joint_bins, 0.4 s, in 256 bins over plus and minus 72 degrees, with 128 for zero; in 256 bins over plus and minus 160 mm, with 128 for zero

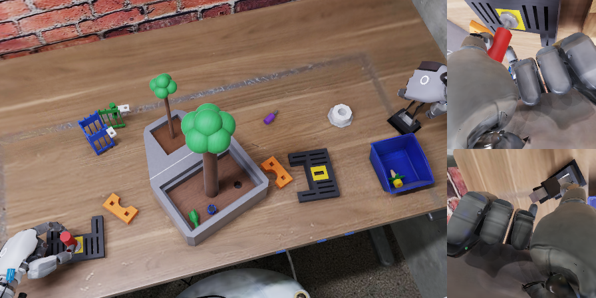R joints -60 -73 10 -80 -67 52 5, 499 -555 122, 18 -46 -87, -92 -38 1, 45, tips -62 -138 232, -59 -193 233, -26 -148 133, -5 -150 127, 11 -158 120. L joints 92 73 2 -94 -10 -24 10, 430 324 63, 8 -61 -79, 95 27 -11, 21, tips -71 153 215, -70 183 216, -34 149 119, -15 153 120, 4 157 115. Camera 37 86 1112, 44 -13 -89, -29 -96 0

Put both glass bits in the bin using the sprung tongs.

129 128 128 129 128 128 128 130 128 128 128 128 128 128 128 128 128 128 128 128 128 128 128 128 128 128 128 128 128 128 0 128 128 128 128 128 128 128 128 128 128 128 128 128 128 128
